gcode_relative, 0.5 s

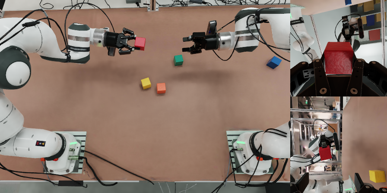R 490 -143 255, 0 99 -13, -1 -13 -99, 88. L 492 82 274, -16 -99 -6, 97 -17 19, 50. Camera -52 27 1031, 32 3 -95, -1 -100 -3

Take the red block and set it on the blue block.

T1 G91 G1 X-1.9 Y32.4 Z-4.7 A3.0 B0.0 C0.1 S87.6
T2 G91 G1 X0.9 Y-45.2 Z-0.3 A-3.0 B4.9 C4.7 S9.6
